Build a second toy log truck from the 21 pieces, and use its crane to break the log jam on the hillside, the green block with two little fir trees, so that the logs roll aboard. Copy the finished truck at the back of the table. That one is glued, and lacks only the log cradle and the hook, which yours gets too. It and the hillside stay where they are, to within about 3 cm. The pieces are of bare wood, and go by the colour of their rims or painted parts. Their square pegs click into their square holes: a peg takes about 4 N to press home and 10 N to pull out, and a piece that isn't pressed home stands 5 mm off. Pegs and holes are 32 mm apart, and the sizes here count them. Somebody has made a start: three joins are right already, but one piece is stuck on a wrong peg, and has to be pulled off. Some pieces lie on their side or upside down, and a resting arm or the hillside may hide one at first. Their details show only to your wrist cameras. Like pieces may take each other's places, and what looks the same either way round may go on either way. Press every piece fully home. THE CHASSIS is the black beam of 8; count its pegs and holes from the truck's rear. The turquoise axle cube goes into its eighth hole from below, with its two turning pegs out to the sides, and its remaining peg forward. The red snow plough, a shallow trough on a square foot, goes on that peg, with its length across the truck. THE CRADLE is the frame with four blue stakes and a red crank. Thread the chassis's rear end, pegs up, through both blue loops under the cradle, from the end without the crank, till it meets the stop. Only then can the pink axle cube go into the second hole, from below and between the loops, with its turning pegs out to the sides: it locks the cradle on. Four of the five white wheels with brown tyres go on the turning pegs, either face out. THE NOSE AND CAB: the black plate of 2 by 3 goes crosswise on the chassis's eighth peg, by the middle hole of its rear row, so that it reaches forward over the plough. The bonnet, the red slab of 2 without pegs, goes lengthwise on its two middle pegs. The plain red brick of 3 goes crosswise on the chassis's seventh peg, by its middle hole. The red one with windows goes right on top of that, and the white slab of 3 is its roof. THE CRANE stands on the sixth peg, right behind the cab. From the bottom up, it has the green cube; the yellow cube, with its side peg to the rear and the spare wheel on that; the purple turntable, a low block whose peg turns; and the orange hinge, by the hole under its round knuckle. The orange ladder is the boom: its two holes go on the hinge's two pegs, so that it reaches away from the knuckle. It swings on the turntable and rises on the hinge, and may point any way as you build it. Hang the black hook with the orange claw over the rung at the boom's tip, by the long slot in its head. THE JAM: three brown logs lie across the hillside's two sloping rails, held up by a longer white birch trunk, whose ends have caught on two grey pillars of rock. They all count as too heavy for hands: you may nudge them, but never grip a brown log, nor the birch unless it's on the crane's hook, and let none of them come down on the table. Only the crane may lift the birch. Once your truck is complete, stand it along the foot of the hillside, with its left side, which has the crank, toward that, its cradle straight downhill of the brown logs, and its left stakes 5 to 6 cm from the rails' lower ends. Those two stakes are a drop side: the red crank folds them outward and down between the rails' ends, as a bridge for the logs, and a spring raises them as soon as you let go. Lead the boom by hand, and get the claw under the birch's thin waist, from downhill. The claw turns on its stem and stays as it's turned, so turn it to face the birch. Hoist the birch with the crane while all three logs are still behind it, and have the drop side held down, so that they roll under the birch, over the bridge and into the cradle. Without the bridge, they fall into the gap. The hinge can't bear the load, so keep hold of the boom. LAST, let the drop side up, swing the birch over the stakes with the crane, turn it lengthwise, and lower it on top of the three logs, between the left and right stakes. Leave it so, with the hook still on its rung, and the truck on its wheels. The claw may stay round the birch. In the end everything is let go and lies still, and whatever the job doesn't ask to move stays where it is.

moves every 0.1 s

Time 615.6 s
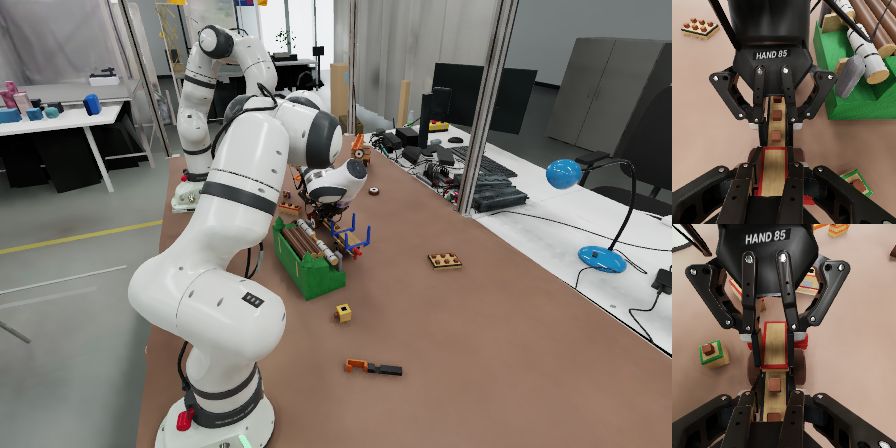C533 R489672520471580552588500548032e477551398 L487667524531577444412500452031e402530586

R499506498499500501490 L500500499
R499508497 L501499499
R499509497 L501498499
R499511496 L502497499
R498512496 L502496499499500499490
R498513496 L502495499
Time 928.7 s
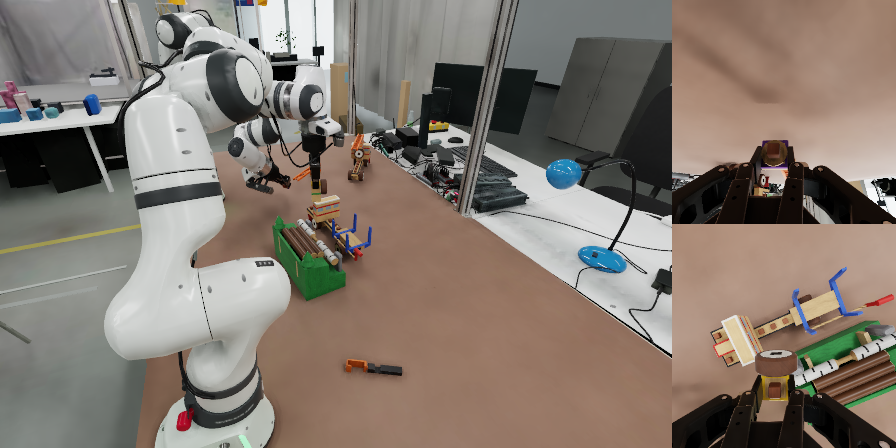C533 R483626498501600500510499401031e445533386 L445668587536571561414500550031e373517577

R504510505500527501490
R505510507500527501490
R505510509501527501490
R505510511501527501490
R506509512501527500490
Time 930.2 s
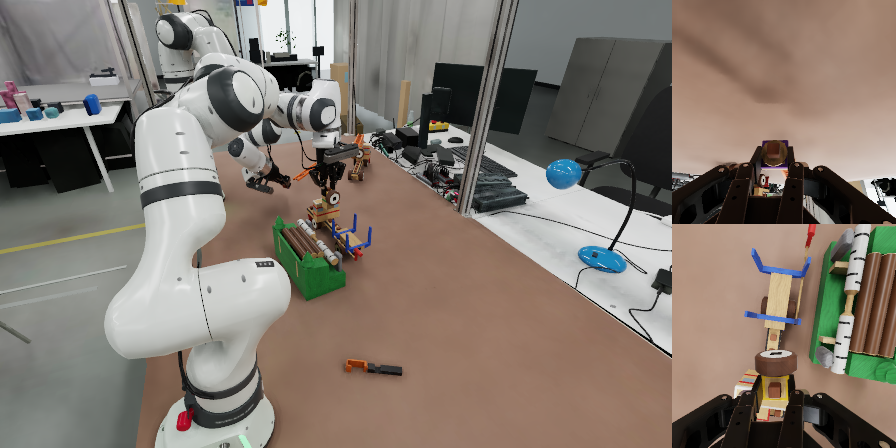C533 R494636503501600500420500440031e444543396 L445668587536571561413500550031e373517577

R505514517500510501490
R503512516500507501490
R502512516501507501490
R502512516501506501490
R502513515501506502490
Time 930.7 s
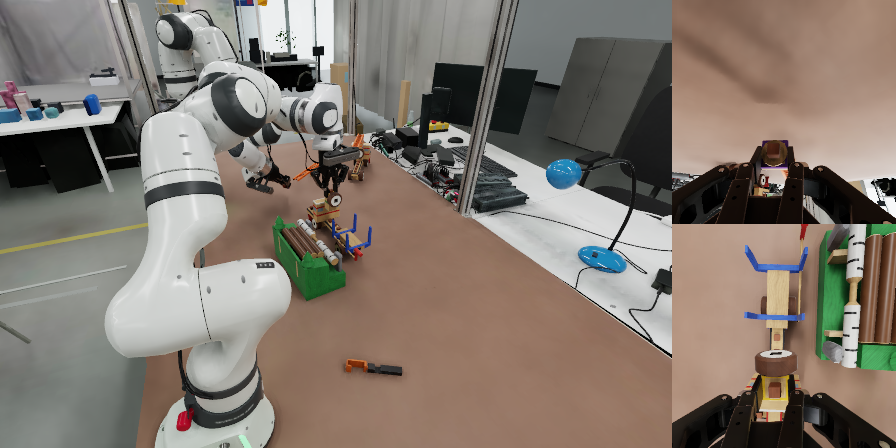C533 R496639505501600499414501449031e444547399 L445668587536571561413500550031e373517577

R502513515501506502490
R501511513501504502490
R500509511501503502490
R498507510
R497506510
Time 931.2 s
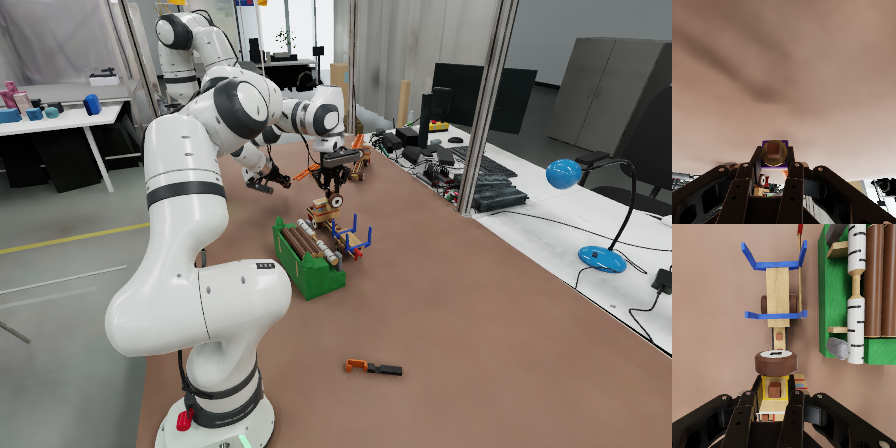C533 R497640506502600499412501453031e445549401 L445668587536571561413500550031e373517577

R497506509
R497506509
R497507508
R498507508
R498507508
R498507508
R497506509
R497506509
R498506508
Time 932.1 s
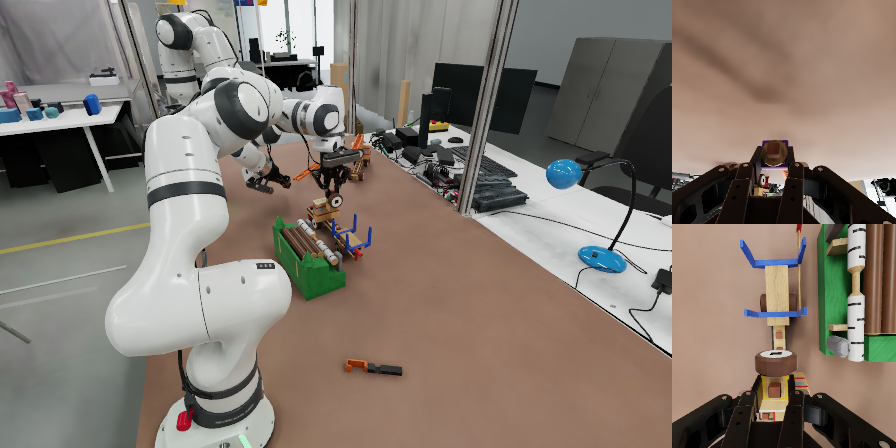C533 R497640507501600499411501454031e445549401 L445668587536571561413500550031e373517577

R498505506
R498505506
R498504505
R498503504
R498502504
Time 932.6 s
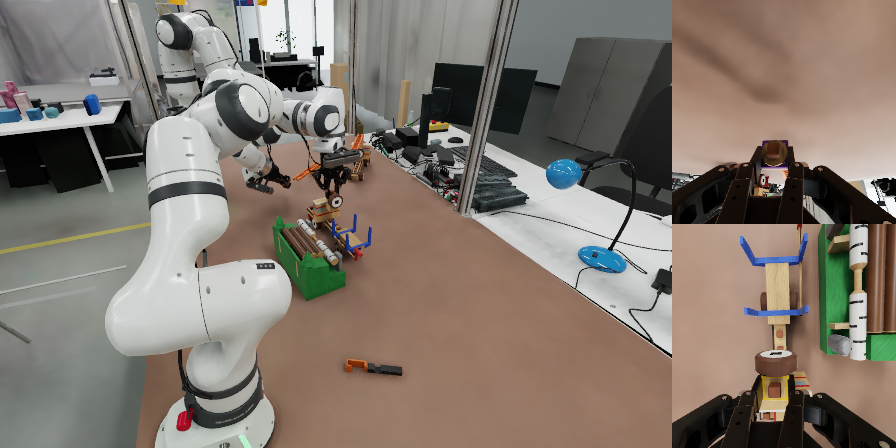C533 R497641508501600500411500454031e445550402 L445668587536571561413500550031e373517577

R497502504
R497502503
R498503503
R498503503
R498503503
R497503503
R497503503
R498502503
R498502503
R499502503
R499502502
R499502502
R498502502
R498501502
R498501502
R498501502
R498501502
R498502502
R499501502
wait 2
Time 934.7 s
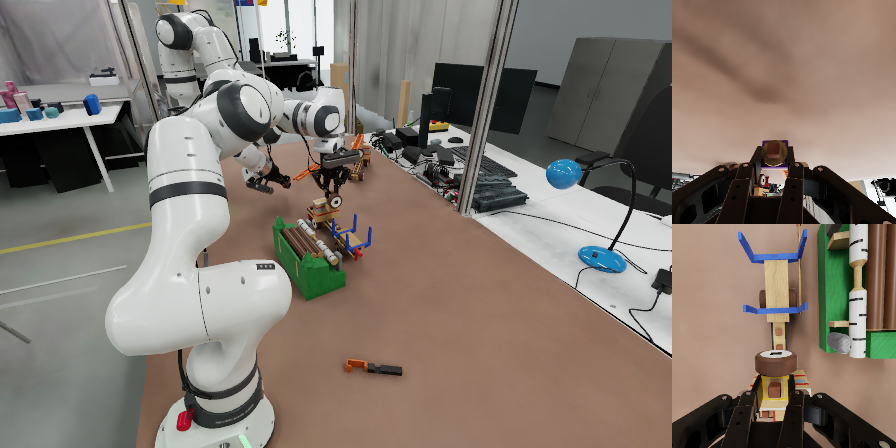C533 R496641508500600500411500454031e445550402 L445668587536571561413500550031e373517577

hold
hold
hold
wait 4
R499505501
R498510503500499499490
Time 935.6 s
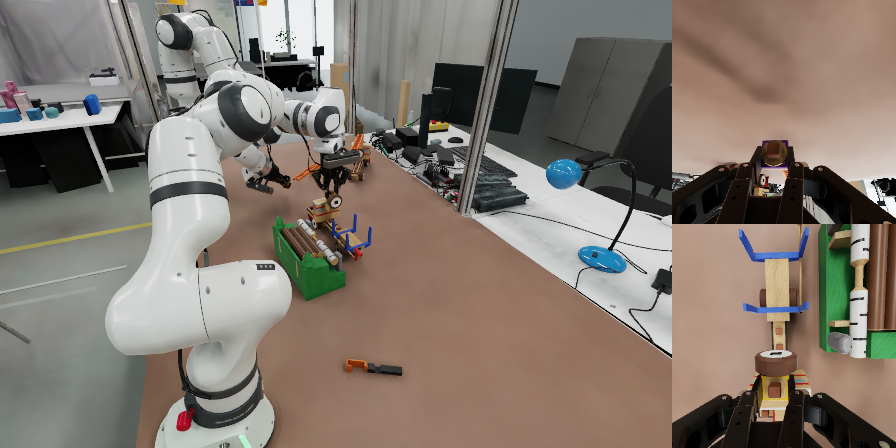C533 R496642509499600500412499453031e445551403 L445668587536571561413500550031e373517577

R497516504
R498518506
R499516507
R501514508502500498490
R502511508503500497490
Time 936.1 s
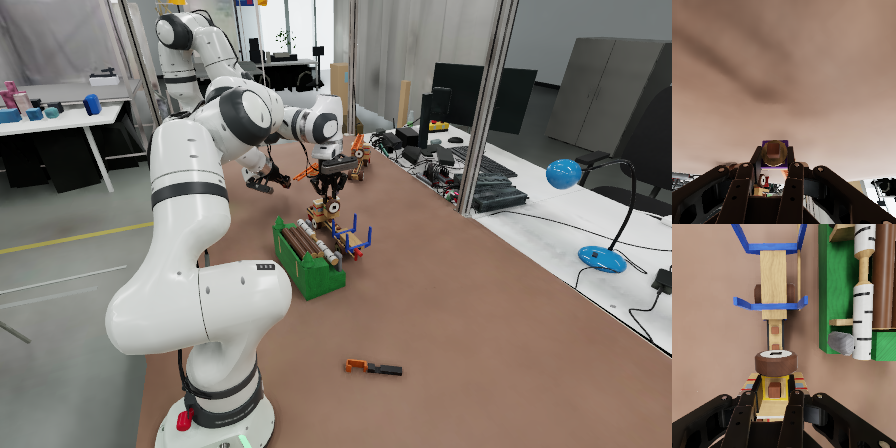C533 R495648509500600498412499452031e445553404 L445668587536571561413500550031e373517577

R502508507503500498490
R502506505502500498490
R501505504
R502505504
R502506504
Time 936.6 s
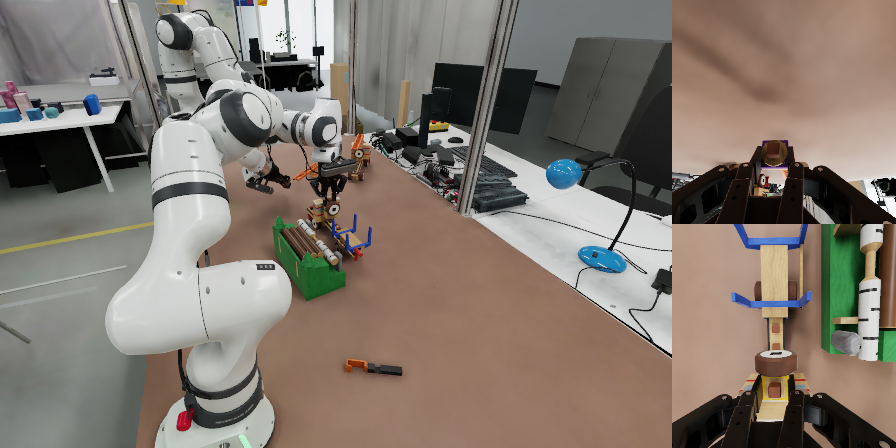C533 R494650510500600499412500452031e445555405 L445668587536571561413500550031e373517577

R502506504
R502506504
R503505504
R503504504
R503503504
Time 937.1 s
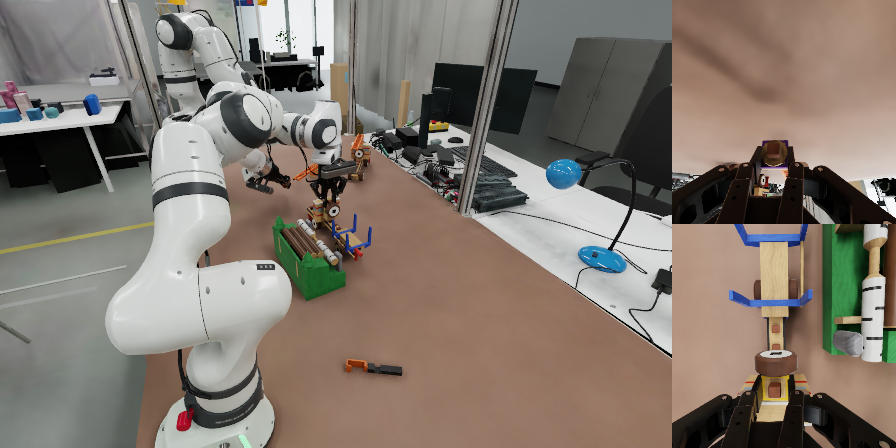C533 R494652510501600498412500452031e445555405 L445668587536571561413500550031e373517577

R502501504
R502501504
R502500504
R502500504
R502500504
R502501502
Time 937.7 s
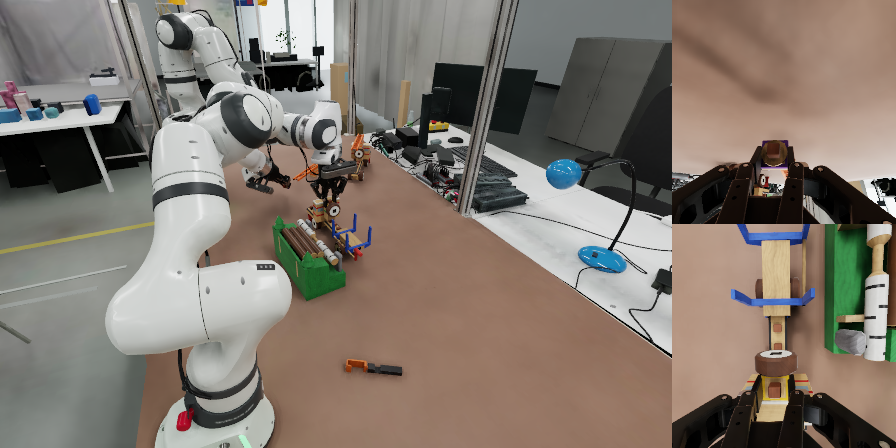C533 R495652511501600500412501452031e445555405 L445668587536571561413500550031e373517577

hold
hold
hold
hold
hold
R499501498
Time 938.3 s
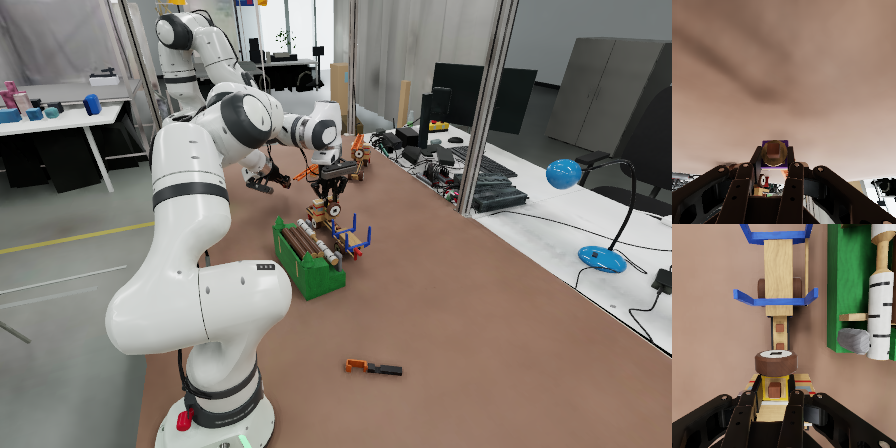C533 R495652511502600500412502452031e444556405 L445668587536571561413500550031e373517577

R499501498
R499500498
R499500498
R499500498
R499500497
R499500497
R499499498
R498499498
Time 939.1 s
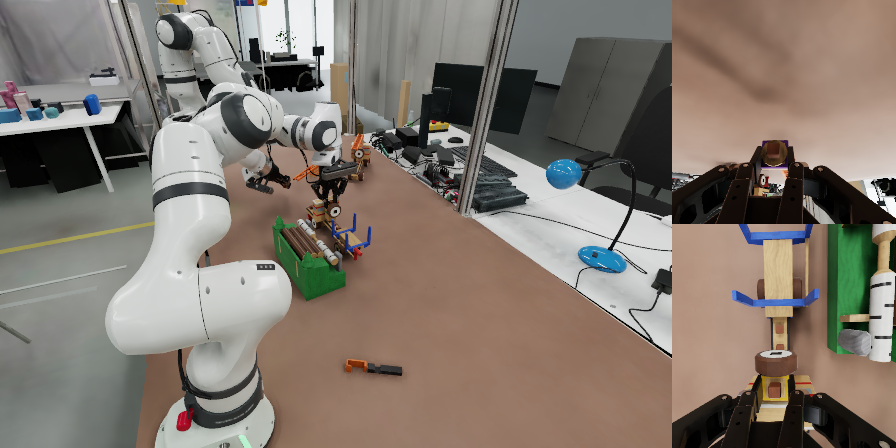C533 R495653511502600500412502452031e444556405 L445668587536571561413500550031e373517577

R498498499
R498498499
R498498499
R498498499
R498498499
R498498499
R498498499
R498498499
R498498499
R498498498
R499498498
R500500498
R500501498
R500501498
R500501498
hold
hold
R500501499
R500502499
R500502499
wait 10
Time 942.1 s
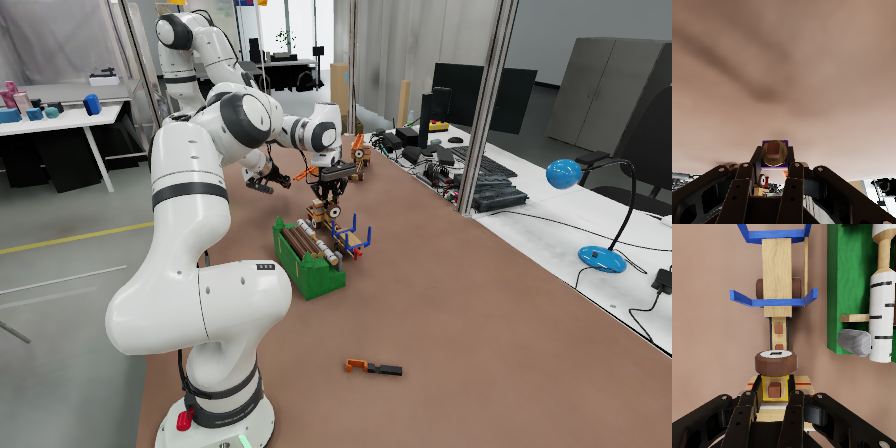C533 R495653511502600501412502452031e444555405 L445668587536571561413500550031e373517577

R499503500
R499504500
R499504500
R499504499
R499504499
R499504499
R499503499
hold
R499499502
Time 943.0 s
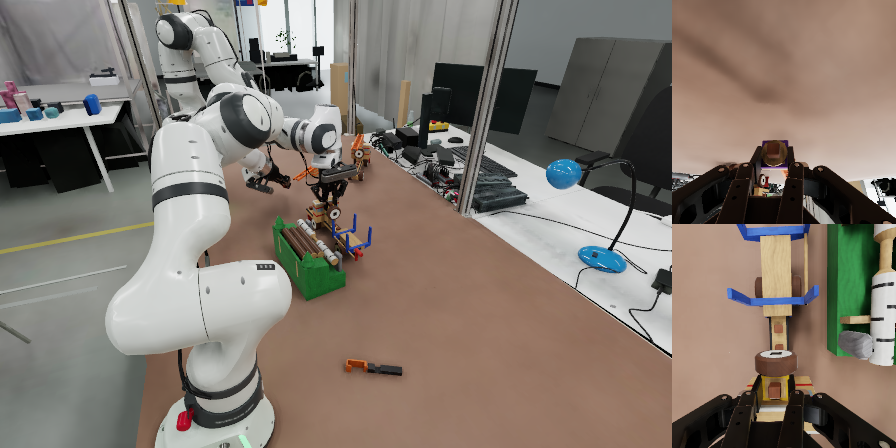C533 R495654510502600500412502452031e444555405 L445668587536571561413500550031e373517577

R499499502
R499499502
R500499502
R500498502
R500498502
R500498502
R500498502
R499502501
R499505500
R499505500
R499508499
R499511498
R499512498
R499514497499500500490
R498516496
R498515496
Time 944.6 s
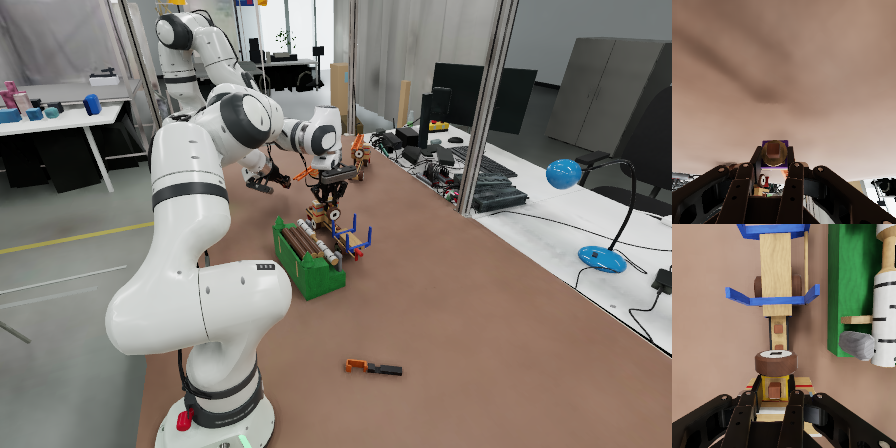C533 R495656510502600501412502452031e444555405 L445668587536571561413500550031e373517577

R498514496
R499512497
R500512497
R500512497
R500512497
R500512497
R500512497
R500512497
R500512497
R500512497
R500512497
R500512497
R500512497
R500512497
R500512497
R500506498498501500533
R500500500498501500533
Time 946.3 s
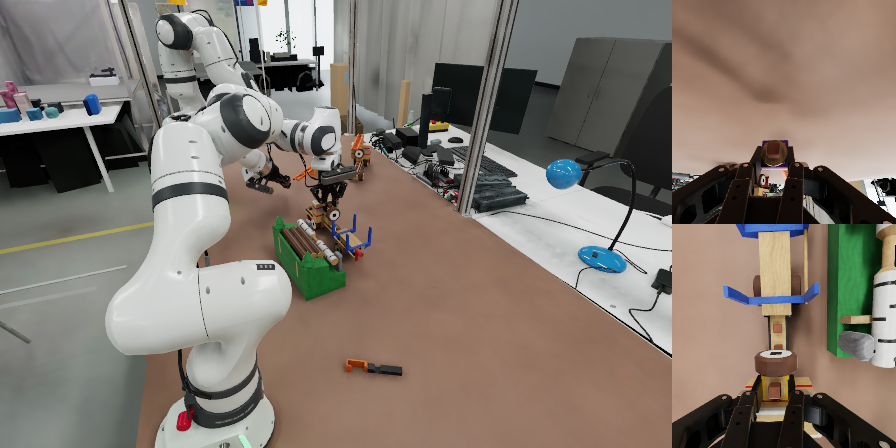C533 R494656510501600500412501452035e444555405 L445668587536571561413500550031e373517577

R500500500498501500533
R502498501499501499525
R505493502500501499516
R505489502500501499507
R505482502
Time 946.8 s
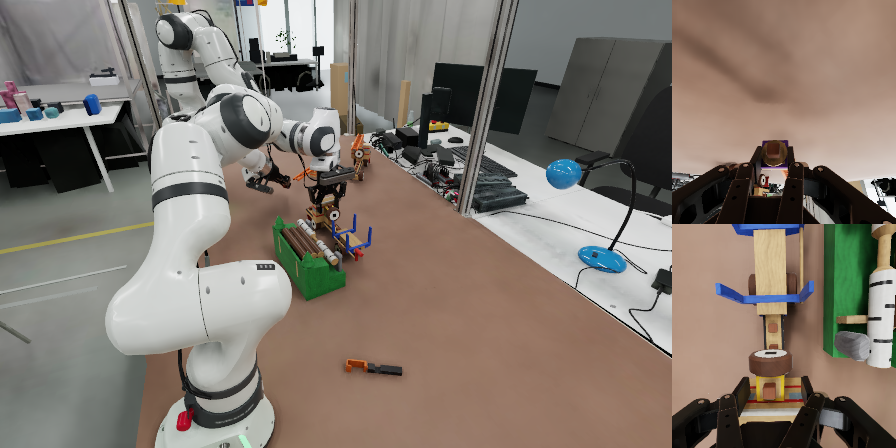C533 R493657510500600500412500452064e444555405 L445668587536571561413500550031e373517577

R505475502
R505465502
R506457501
R506455500
R507457500498501497500
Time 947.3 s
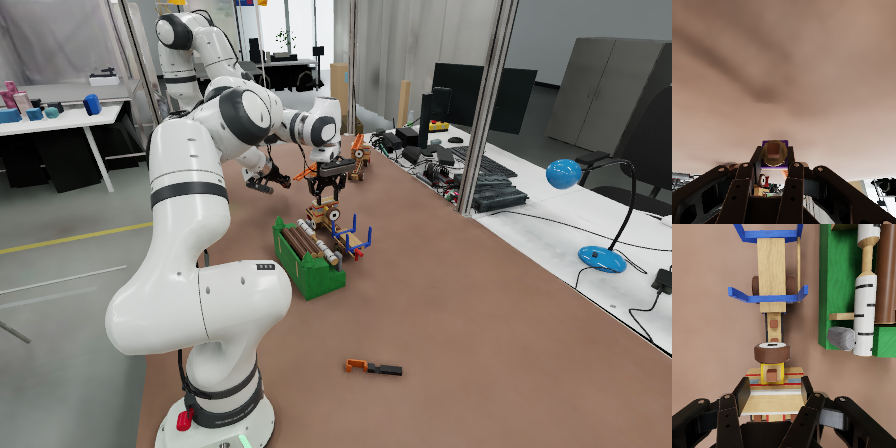C533 R492648510498600501413499451064e445553404 L445668587536571561413500550031e373517577

R507468499498501497500
R508478499498502496500
R509487498498502496500
R510491498498502495500
R510491498498502496500
R509491498498502496500
R509491498498502496500
R509491498498502496500
R509491498498502496500
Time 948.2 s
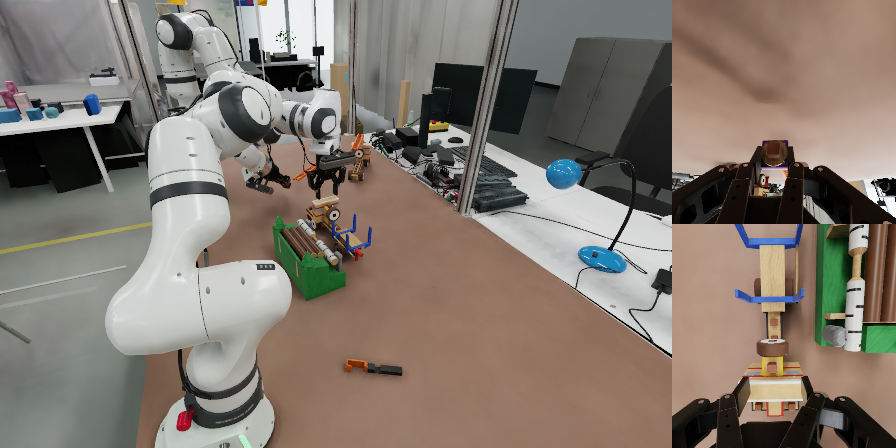C533 R492643510498600501413499451064e445551402 L445668587536571561413500550031e373517577

R509491498498502496500
R508492499498502496500
R505494501499502497500
R503497501
R502499501
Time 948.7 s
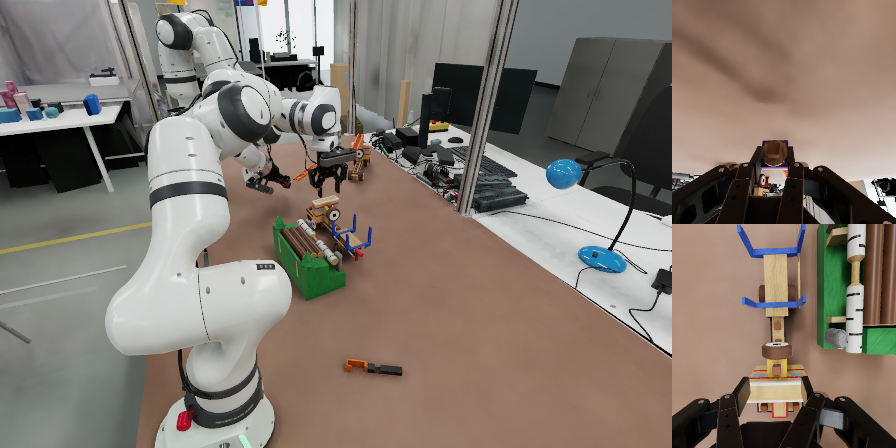C533 R494641510501600500412500452064e445551402 L445668587536571561413500550031e373517577

hold
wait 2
R507499491500501499500 L495500497499497499490
R513498482500503499500 L491500493497494497490
R519498470500505500500 L487500489495490495490
R522497461500506501500 L484501486494486493490
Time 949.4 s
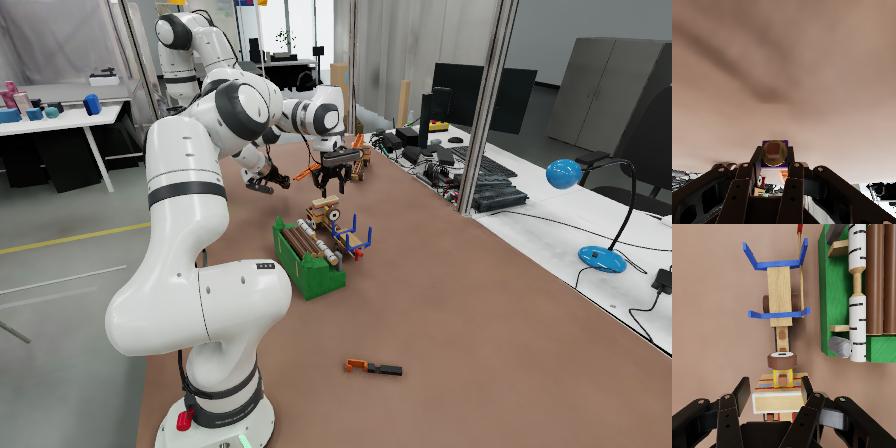C533 R499640506503600498411502455064e445549401 L444668586535571561411504546031e373517577

R522496456501506502500 L482500484493485492490
R521495454502506502500 L484499484493484492490
R520496453503506502500 L486498486493484492490
R518496452503506502500 L488497487493483491490
R518497452503505502500 L490497487493483491490
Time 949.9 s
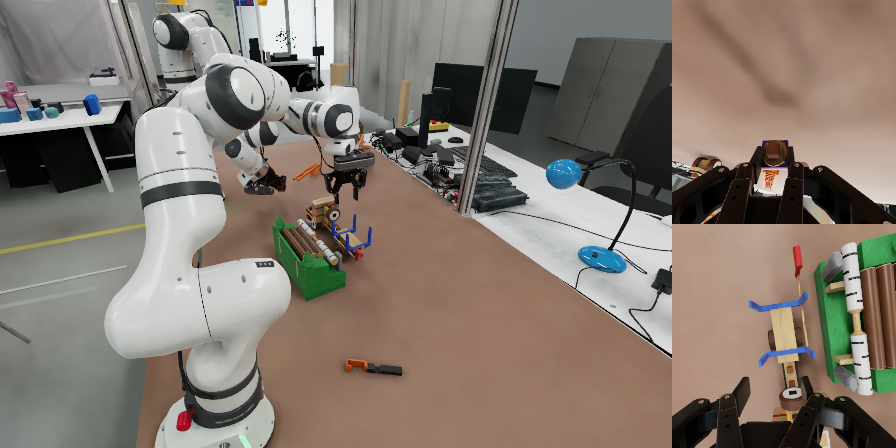C533 R510638491503600496407501464064e446541395 L439669581531574560406516528031e372517576

R517497453503505503500 L491497486493483491490
R517497454504505502500 L492497485493484491490
R516496458504505502500 L493497483491482490490
R514496462504504502500 L494498481490479489490
R506497475504502502500 L495498479489477488490
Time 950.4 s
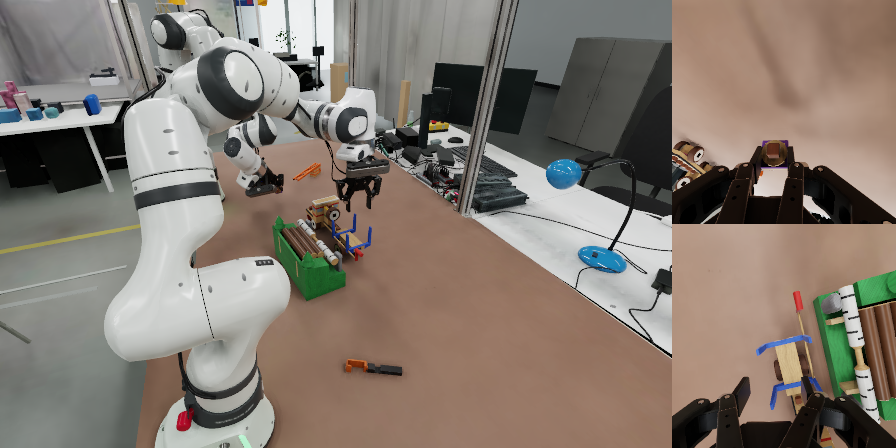C533 R519637475501600496404500472064e447534387 L437669577527576559405530506031e371517576

R500498487504500502500 L496499477488477488490
R496499495504499501500 L497499476488477488490
R496500500504498500500 L498500476488476488490
R497500501503498499500 L499500476488476487490
R498499501503499499500 L499500476488476487490
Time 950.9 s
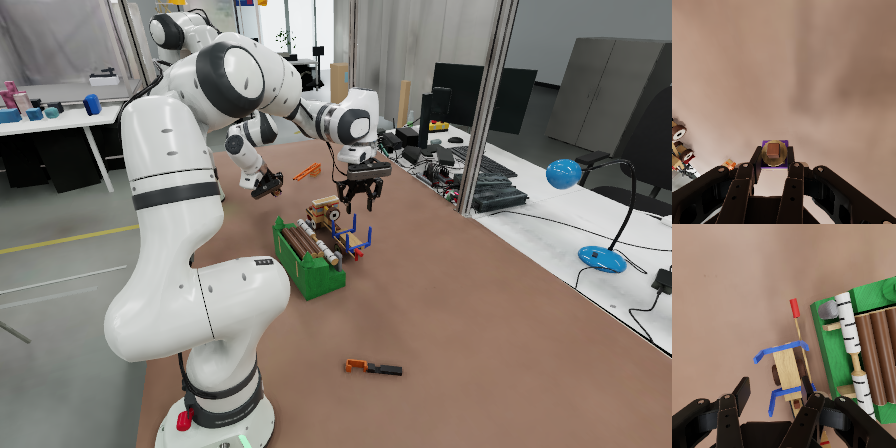C533 R518637473500600497404499473064e448532385 L436669571524580555413543475031e371517575

R499499501503499500500 L500501475488476488490
R500498501503499500500 L500502475488476488490
R501498501503499500500 L501502475488476488490
R501498501503499500500 L502503475488476488490
R501498501503499500500 L502503474487476488490
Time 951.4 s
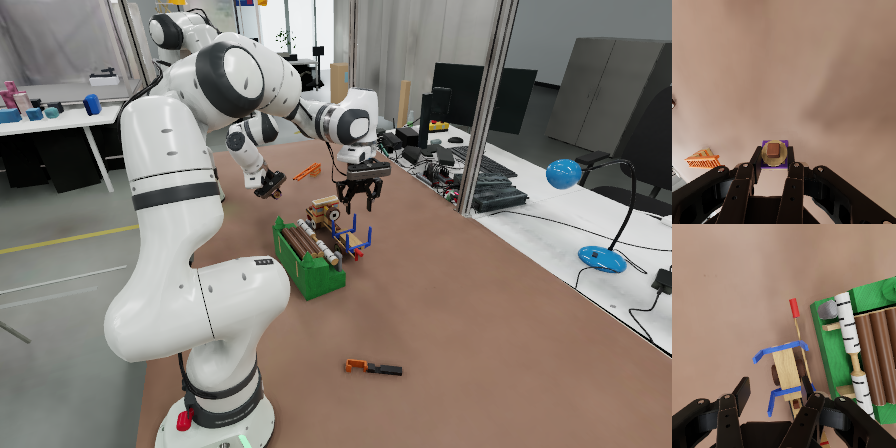C533 R518637473500600497404499472064e448532384 L437669565523583551429550450031e371517575

R501498501503499500500 L503504474487476488490
R501498501503499500500 L504504474487476489490
R500498500503499500500 L505504473488476489490
L506505472488476489490
R498499499 L507505472488475489490
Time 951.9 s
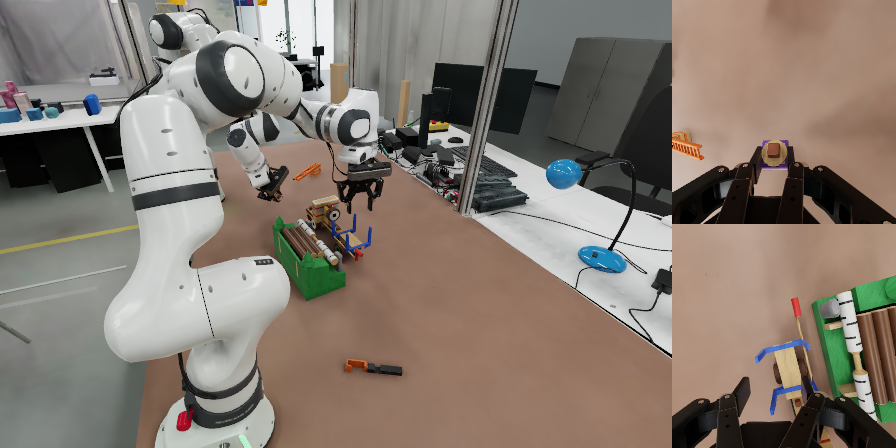C533 R519636473500600499404500473064e449531384 L439669558524587544458550425031e371517574

R498500500 L507506471487475489490
L508507471487475489490
L509507470487475489490
L510507470487476489490
L511506469488476489490
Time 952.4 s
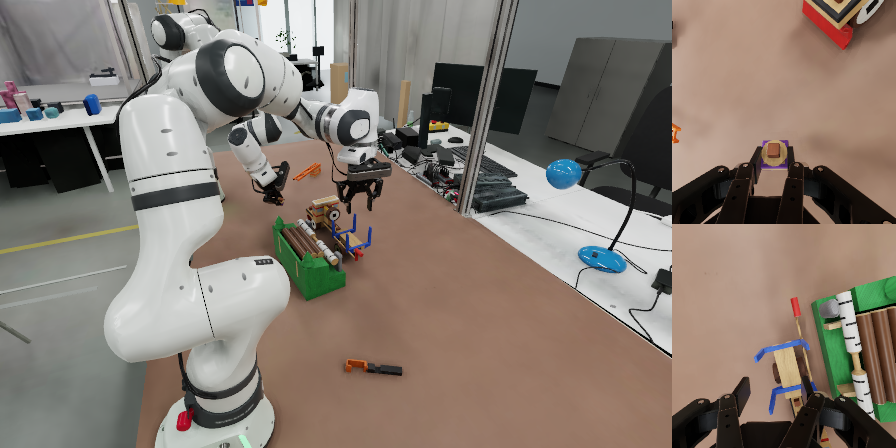C533 R518636473500600499404500472064e449531383 L443670550526589538489542410031e373518573

L512506469488476489490
L514506468488476489490
L515506467487476489490
L517507467487477488490
L518507467488477488490
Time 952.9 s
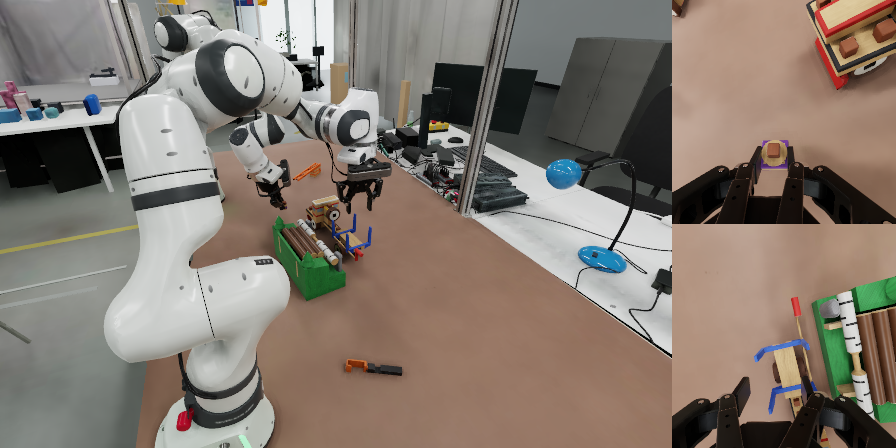C533 R518636473500600499404500471064e449531383 L447670542529590533521528406031e377519571

L519507466488477488490
L520507464488477488490
L524506462488477488490
L526506460488477488490
L527507462489480489490
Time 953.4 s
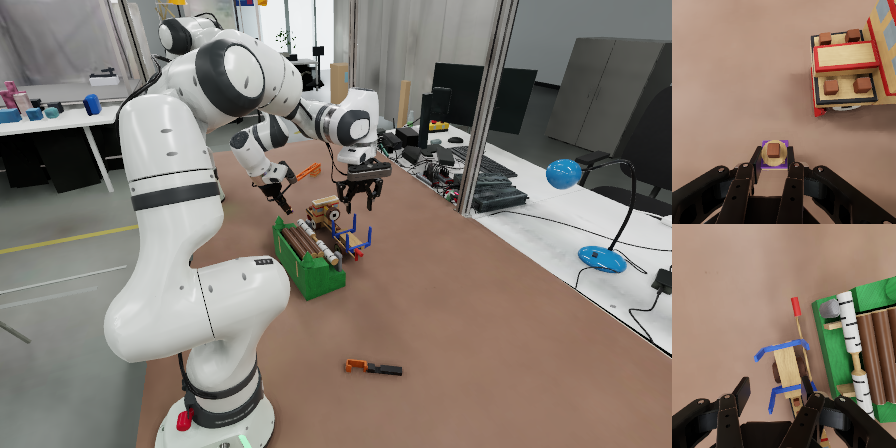C533 R518636473500600499404500471064e449531383 L454671532534589529549510413031e382521567

L526507464490482490490
L519513474493488494490
L513518482496492497490
L508517489498496499490
L505518491498497499490
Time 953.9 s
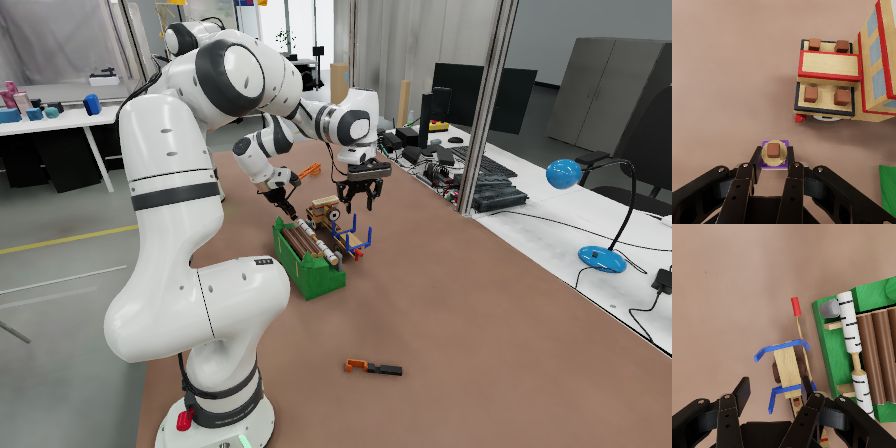C533 R518636473500600499404500471064e449531383 L458674526536589528559502419031e387524563

L505517492498498499490
L505514492
L505513492
L505512492
L505510492
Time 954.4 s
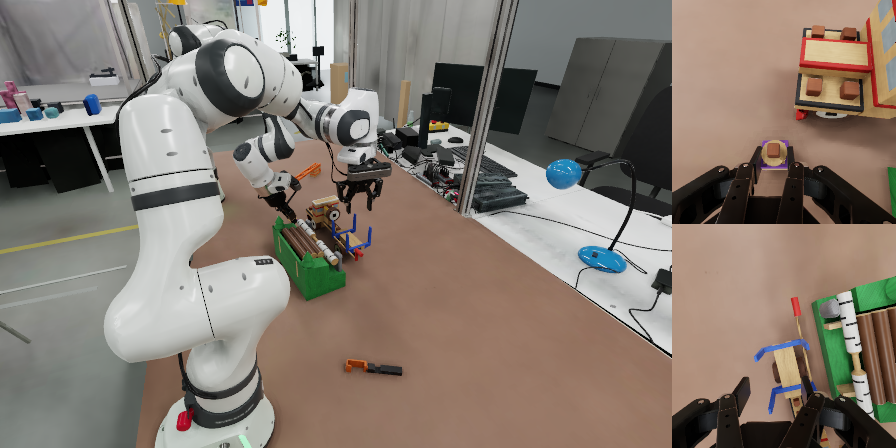C533 R518636473500600499404500471064e449531383 L458678526536589529559502419031e390526562

L505510492
L505510492
L505510492
L505510492
L504508492
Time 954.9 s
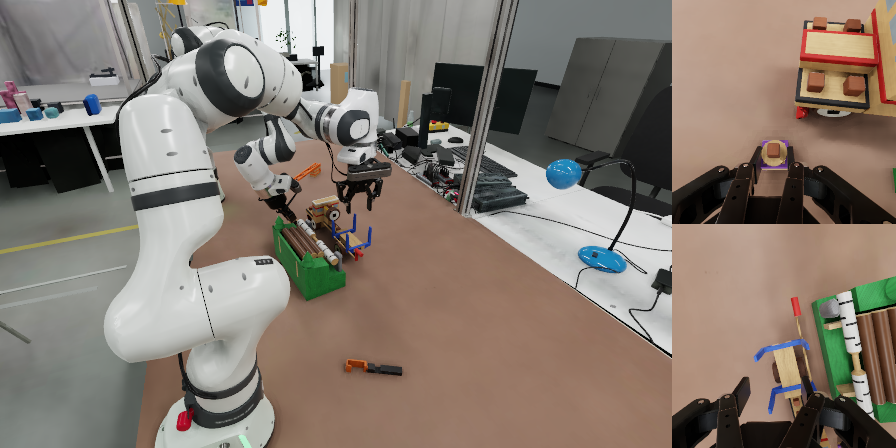C533 R518636473500600499404500471064e449531383 L458680526536589529559502419031e392527561

L504506492
L504504492
L505503492
L505503492
L504503494
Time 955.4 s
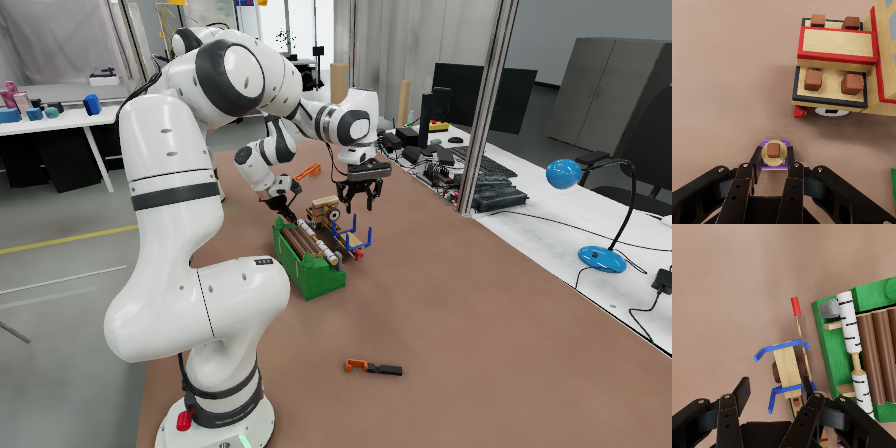C533 R518636473500600499404500471064e449531383 L459681525536589528559501420031e393527560

L503503495
L502503495
L502503495
L502503495
L503503496
L503502496
L502502496
L502502497
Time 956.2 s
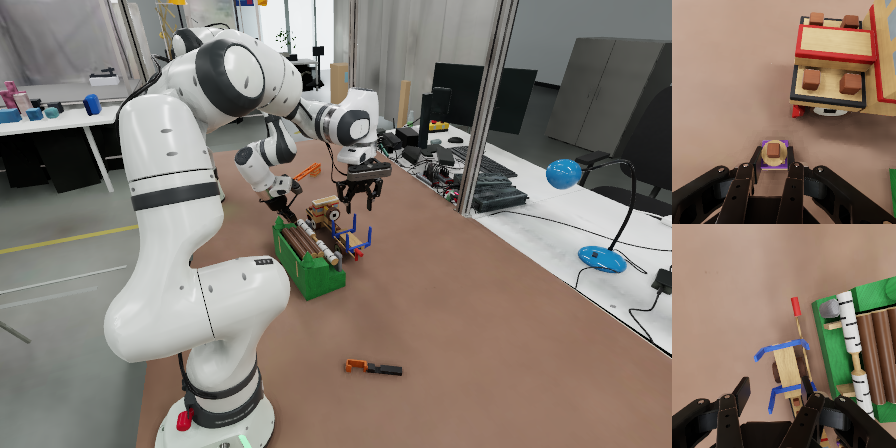C533 R518636473500600499404500471064e449531383 L459681524536589528560501420031e393528560

L501502497
L501502497
L502501497
L502501497
L502501497
L501501498
L501501498
L501501498
L501501498
L501501498
L501501498
L501501499500500500533
L500501500500500500533
L500500500500500500533
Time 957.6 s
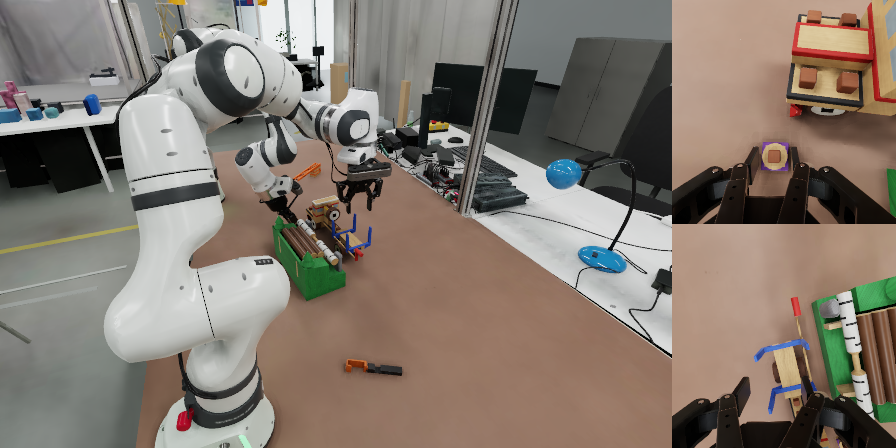C533 R518636473500600499404500471064e449531383 L460682524536589528560500420045e394528560

L500500500500500500524
L500500500500500500514
L500500500500500500505
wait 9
L498496499
L497493498
L494486496
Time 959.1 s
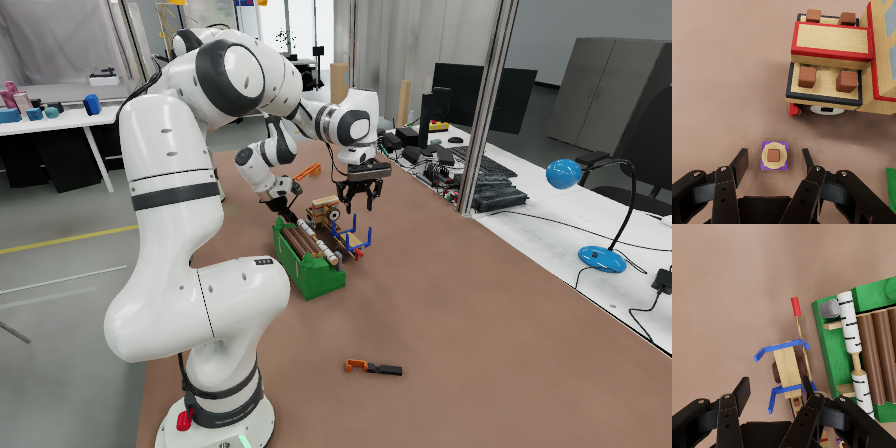C533 R518636473500600499404500471064e449531383 L459681523537589527560500420064e393528560

L492480495
L488471494
L484464493
L482461497
L480461501
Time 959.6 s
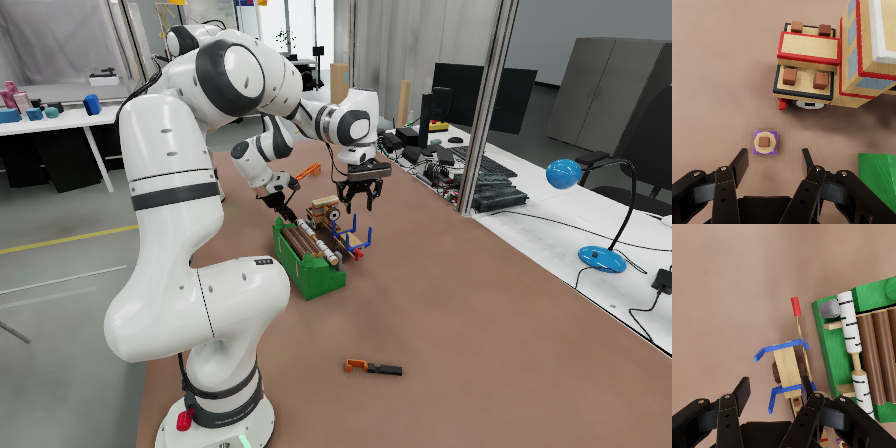C533 R518636473500600499404500471064e449531383 L458676518537590525560497420064e389526561

L482470506503500501500
L485480510504500501500
L487488512504499501500
L489492512504499502500
L489494511503499502500
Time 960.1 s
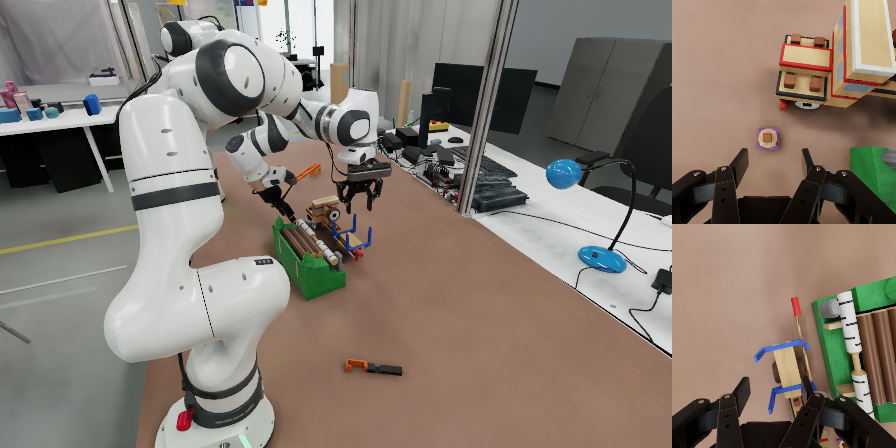C533 R518636473500600499404500471064e449531383 L457670517538589525560497420064e384523563

L490493510503500502500
L490493510503500502500
L491493509503500502500
L491493509503500502500
L491493509503500502500
L491493509503499502500
L491493509503499502500
L492493508
L493493508
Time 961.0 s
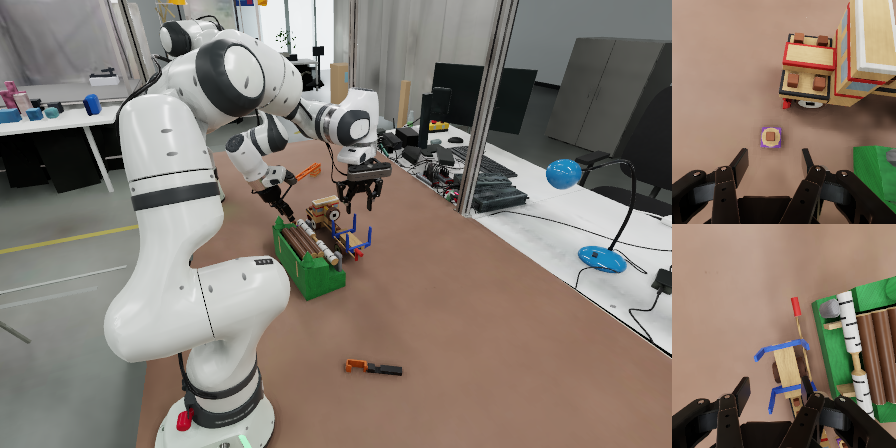C533 R518636473500600499404500471064e449531383 L456670518537589526560498420064e384523563

L494494508
L495495506
L496496505
L497497505
L497497505
L497497505
L497497505
L497497505
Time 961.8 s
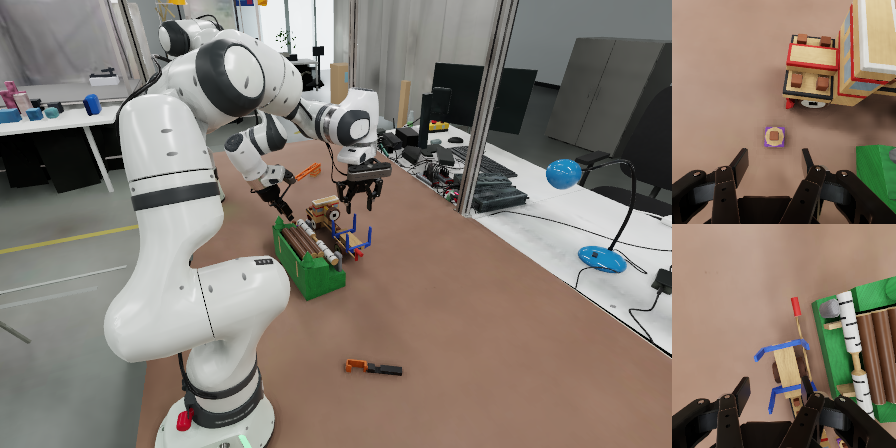C533 R518636473500600499404500471064e449531383 L455669519536589527560499420064e383522563

L497497504
L498497504
L499497503
L500498502
L500499502
